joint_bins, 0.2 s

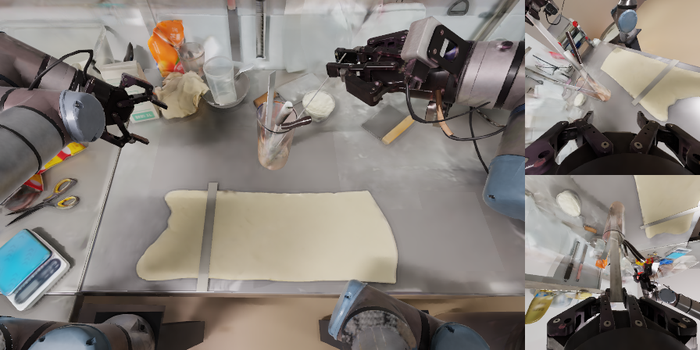R joints 63 -121 124 -112 -22 -75, 435 -121 446, 53 77 -35, -84 53 -10, 28. L joints 85 -92 116 -121 -134 -48, 460 242 251, 5 -69 -72, -65 53 -55, 87. Camera 74 5 753, 46 -1 -89, 0 -100 1

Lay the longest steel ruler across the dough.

126 126 122 141 129 122 0 128 128 128 128 128 128 255
